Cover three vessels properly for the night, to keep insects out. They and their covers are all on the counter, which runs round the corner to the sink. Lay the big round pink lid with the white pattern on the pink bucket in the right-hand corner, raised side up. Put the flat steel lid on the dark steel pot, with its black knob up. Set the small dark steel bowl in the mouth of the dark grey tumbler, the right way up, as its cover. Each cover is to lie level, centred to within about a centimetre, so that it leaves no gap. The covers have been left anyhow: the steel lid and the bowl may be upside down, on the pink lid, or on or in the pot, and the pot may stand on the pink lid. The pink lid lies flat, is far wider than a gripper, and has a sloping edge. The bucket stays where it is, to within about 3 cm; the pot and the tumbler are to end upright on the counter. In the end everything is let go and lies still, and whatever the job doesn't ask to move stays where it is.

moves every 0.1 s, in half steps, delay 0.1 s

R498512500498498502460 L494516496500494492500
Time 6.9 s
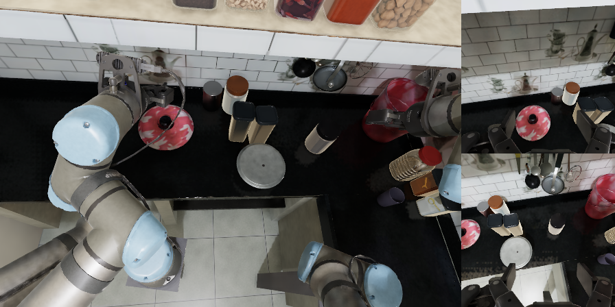C563 R617629339505587549599501488087 L466628357508554584599502490088

R496522500496496506460 L488532495497490482500
R494552504491492514460 L474568495494474462500
R492574508487488519476 L466588502489464450500
R493598516481486525492 L465604518483450447500
R491606522479484527500 L468600532477446451500
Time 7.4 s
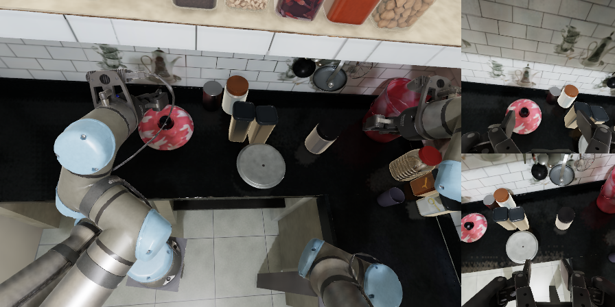C563 R616641341492590542599511495045 L460643357506557582596474511088

R493610526480484531500 L472600545472440455500
R493610528480484531500 L473600551472440459500
R493608528480486531500 L473602557470440460500
R491608528480486531500 L473604557470440460500
R487608529480486531500 L471606558468440458500
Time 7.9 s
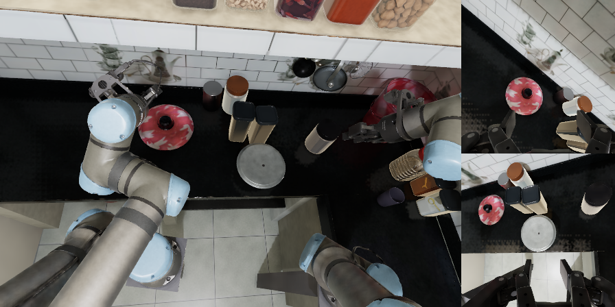C563 R614666347466591525594535502045 L454666369492575566565454560088

R488608531480484533500 L471610558468442458500
R486608531478484531500 L467610560470444456500
R486606531480484531500 L469610560472446453500
R483604529479486529500 L467604562475446451500
R481604529481486529500 L465600562477446449500
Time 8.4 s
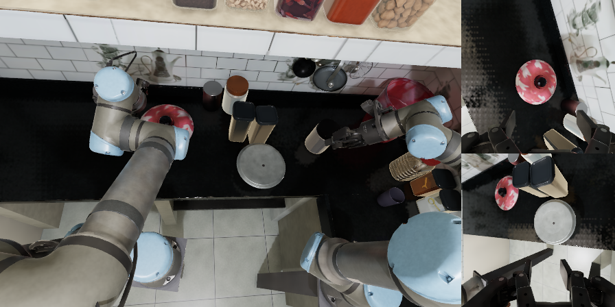C563 R611691354442582505582557505045 L447691382498590543515457589088

R481604527481486529500 L465594568479444449500
R483606527483486529500 L468592574477444449500
R487608525485490529500 L474596581476440455500
R491608522487492527500 L478600585474438461500
R495608518489496529500 L492610587470434471500
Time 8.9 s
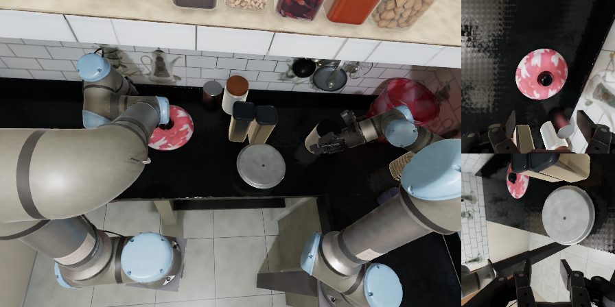C563 R608715360426566489566575504045 L441713399516594530459479589088

R501608516491498528500 L503614590469434478500
R509610512496506530500 L520622583465434488500
R512610507498510532500 L528624581466436496500
R522608503502520534500 L542626572466438506500
R526606501504524536500 L548626568469440512500
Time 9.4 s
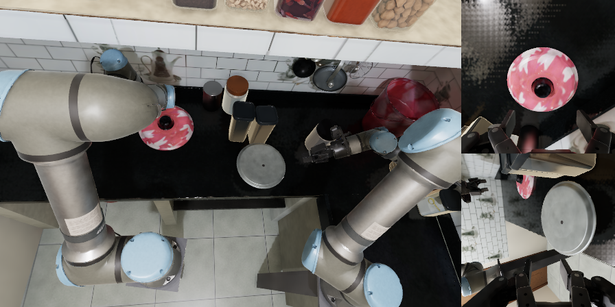C563 R609740362411546491546589498045 L445740418513598513419504558088

R534594498508532532500 L555626555473446517500
R536584498510534530500 L553626547477450519500
R530556496509528520500 L535600526487468515500
R520538497507518514500 L517574513494484506500
R508514498502506506500 L502534500
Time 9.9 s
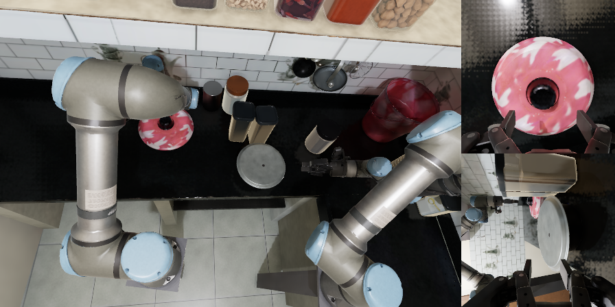C563 R616756362405527513527596496045 L454764427500600500404500529088

R502506500 L500516500
hold
hold
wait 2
R492512502502500504500 L500512502
R486524505503500510500 L502522504
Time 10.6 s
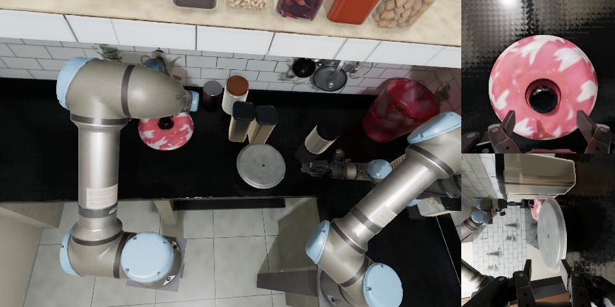C563 R616757362404525514525597496045 L454767427500600500404500529088

R466554510503502524500 L502548506
R455574512504500536500 L502566508
R441574513506500536500 L502574506
R439556513505500528500 L502566504
R442528511503500514500 L502550500
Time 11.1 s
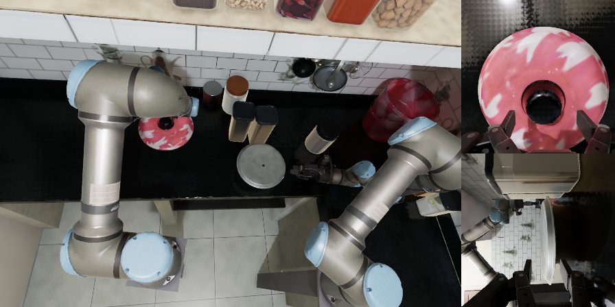C563 R606771364401503515503600500045 L454780428500600500404500529088

R452514508500500506500 L502538500
R470502506 L502524500
R482502503 L502516502
R492502502 L502506502
R496500500
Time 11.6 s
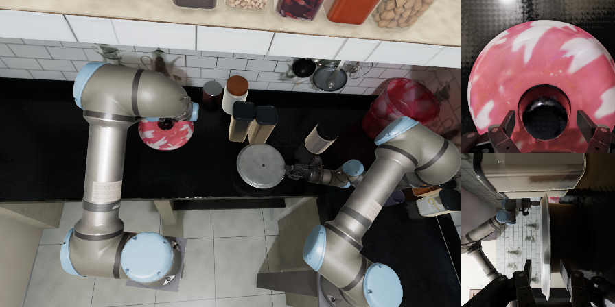C563 R599772366401500515500600500045 L454785428500600500404500529088

hold
hold
hold
hold
R500500500500500500460 L500502500500500500460
R500500500500500500460 L500502500500500500460
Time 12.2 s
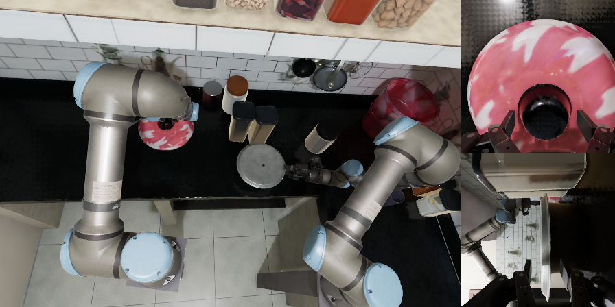C563 R599773366401500515500600500044 L455785428500600500404500529088

R500500500500500500460 L500502500500500500460
R500500500500500500473 L500500500500500500460
R500500500500500500489 L500500500500500500460
R500500500500500500489 L500500500500500500460
R500500500500500500489
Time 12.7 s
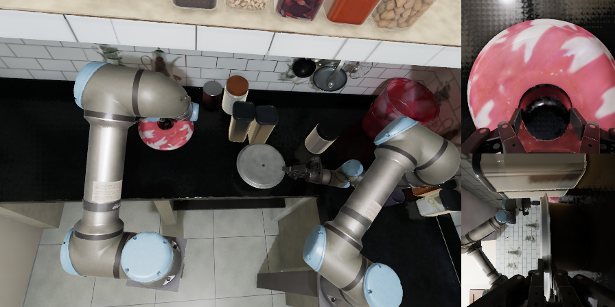C563 R599773366401500515500600499011 L455785429500600500404500529073

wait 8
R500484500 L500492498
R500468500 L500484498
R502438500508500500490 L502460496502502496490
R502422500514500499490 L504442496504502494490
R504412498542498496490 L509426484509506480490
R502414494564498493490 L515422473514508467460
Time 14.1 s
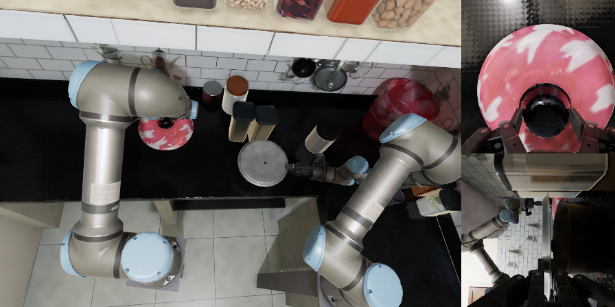C563 R599760366401499515501600509011 L456777427505600502405504530063

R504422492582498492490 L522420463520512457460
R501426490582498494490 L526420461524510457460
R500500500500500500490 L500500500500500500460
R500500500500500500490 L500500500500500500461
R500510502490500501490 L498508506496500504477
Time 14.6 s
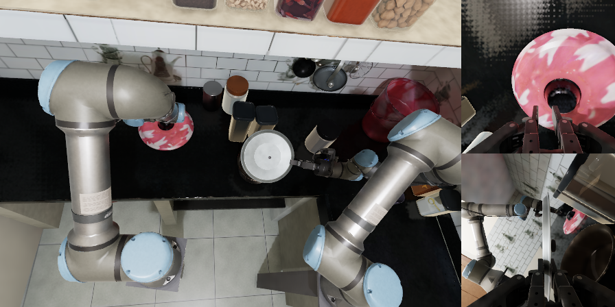C563 R600749364401498513504589545011 L459767423524597510409519535016

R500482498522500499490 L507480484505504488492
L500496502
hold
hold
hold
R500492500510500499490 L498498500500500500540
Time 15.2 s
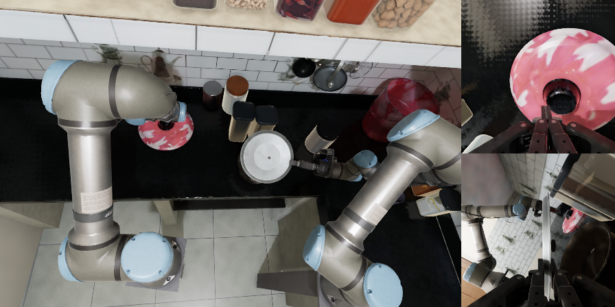C563 R600749364401498514504588547011 L459767422526596510409521536000

R500484500522500499490 L498498500500500500540
R498468500550502495490 L498500502500500502540
R498456500568502494490 L498500504500498504540
R496454500580504494490 L498502506498498506540
R496458502580502494490 L496504508496498508540
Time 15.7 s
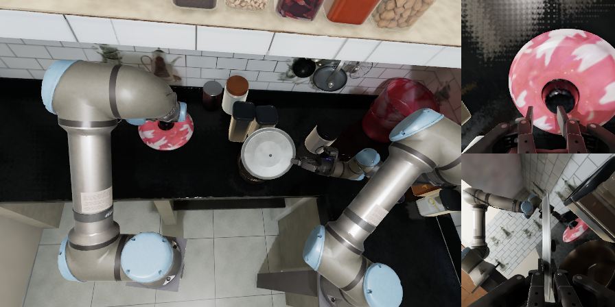C563 R599742365401495514508564577011 L459767422524597510409519536051

R496468500582504492490 L495506510495498510537
R498474500582502492490 L495510512495496512524
R498486500582504490490 L495514510495496512512
R500492502582502490490 L495514510495496514500
R498502500581502488490 L493514510493496514500
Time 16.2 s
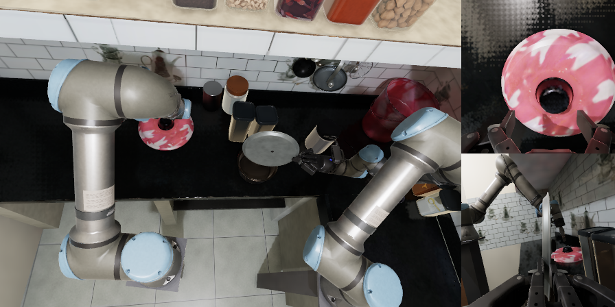C563 R599737365401494513513504599011 L457768425515599507406512533088

R498508500581502488490 L493512510493496514500
R498516500581502488490 L493514510493496512500
R498518502581502488490 L495514510495496512500
R496526504581502486490 L495516510495496512500
R496532504581502486490 L494516508495498512500
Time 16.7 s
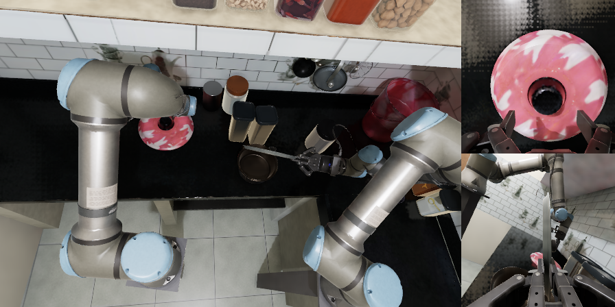C563 R599740365401496511511441580011 L455771427504600503405503530088

R496540504581502486490 L496526504494498508500
R496546506581502484490 L498536502
R498552508581504484490 L500546500
R498556506579504484490 L500546500
R500566506571504484490 L500542500
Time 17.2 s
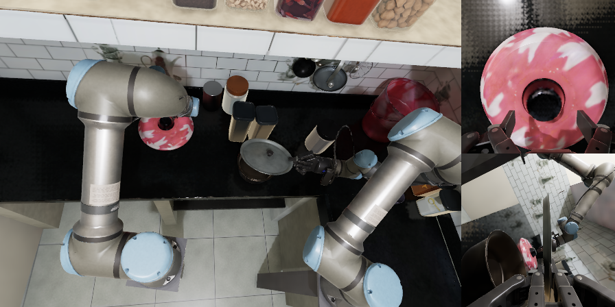C563 R598751367401501512502404528011 L455778428500600500404500529088

R500572506561504485490 L500534500
R500558502536504492490 L500522500
R500540500514502497490 L500514500
R500518500 L500508500
R500508500 L500506500
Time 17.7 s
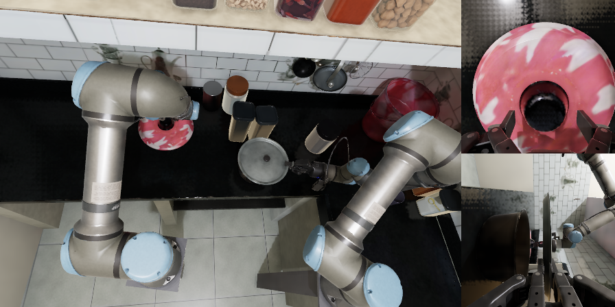C563 R598762367401504515496400501011 L455782428500600500404500529088

L500504498
L500504498
hold
hold
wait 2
R498512504 L500502496500500500460
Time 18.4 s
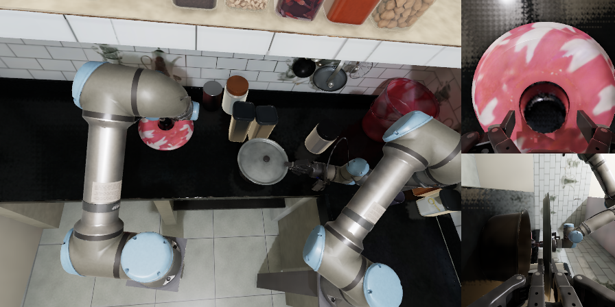C563 R598762367401504515496400501011 L455783428500600500404500529088

R498522506 L500504494500500500460
R497538512 L500504494500500500460
R497542512 L500502498500500500460
R491536513 L500502498500500500460
R488524509 L500502498500500500460
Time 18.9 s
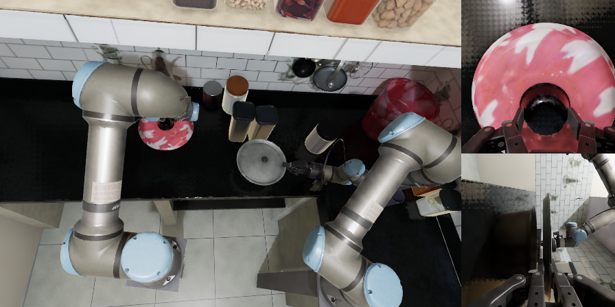C563 R598768369401504515496400501011 L455783428500600500404500529066

R488516507 L500502498500500500460
R492516504
R494512502
R496510500
R500504500
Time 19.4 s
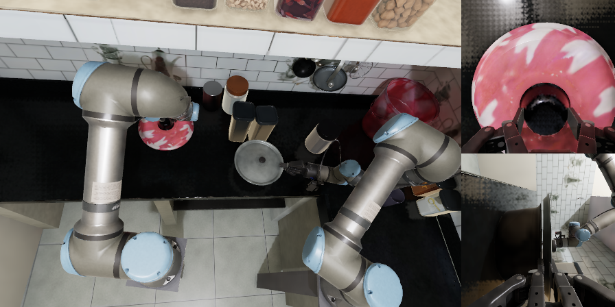C563 R596772370401504515496400501011 L455783428500600501404500529066

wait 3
R500502500 L500498498
R500504500 L500496498
R500506500 L500490498
R500506500 L500484500
R500506500 L502476502
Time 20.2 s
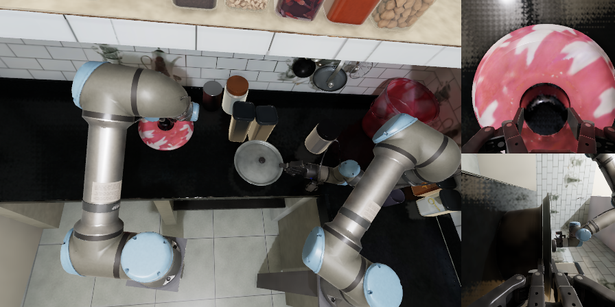C563 R596772370401504515496400502011 L455782427500600500404500529066

R500500500 L500500500
L500500500
R502490498
R502488498 L500494502
R502490500 L500494502
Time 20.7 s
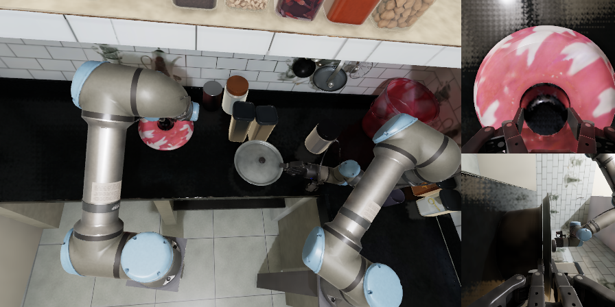C563 R596771370401504515496400502011 L455782427500600500404500529066

L500494502
L500496502
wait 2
R498500500 L500494500
R498502502 L500488500
R498504502 L500478500
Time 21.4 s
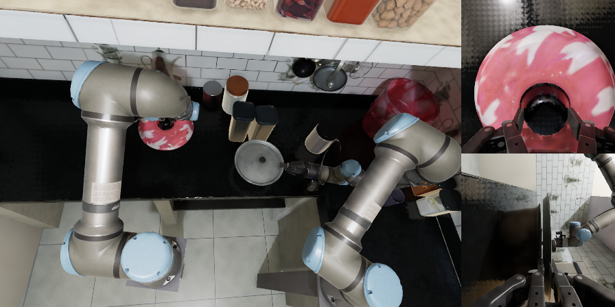C563 R596771370401504515496400501011 L455781427500600500404500529066

R498504502 L500474500
R498504500 L500474500
R498504500 L500476500
L500486500
L500494500
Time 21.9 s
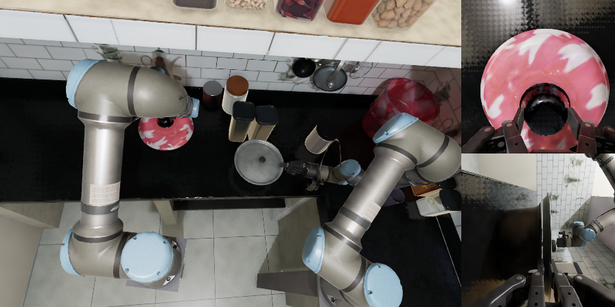C563 R596772370401504515496400501011 L455775427500600500404500529066

hold
hold
R500500500500500500517 L520500493504502496490
R500500500500500500517 L539498488507506490490
R500500500500500500517 L587488469517514477490
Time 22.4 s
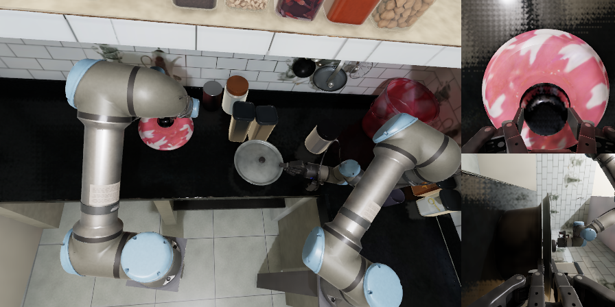C563 R596772370401504515496400501020 L458775426503600502405502530066

R500500500500500500508 L616480460523520471490
R508500498 L639470443526524467490
R516500497 L637466439526526467490
R538498494 L635460431526526467490
R552494491 L635458429526528469490
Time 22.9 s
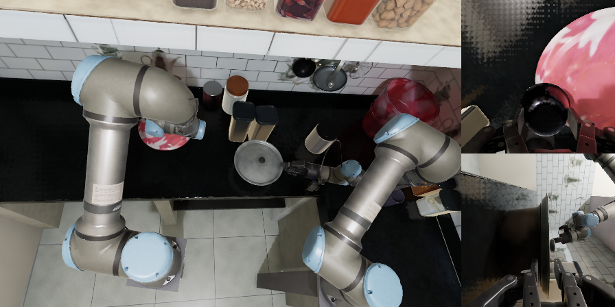C563 R598772370401504515496400501028 L486769414529594518414517548066

R564472491500494502500 L632456427525528471490
R566452491500488504500 L633456429525530473490
R564430493500484506500 L633456429525530473490
R556424491500486508500 L635458431527530475490
R548416494500486508500 L635458433527530475490
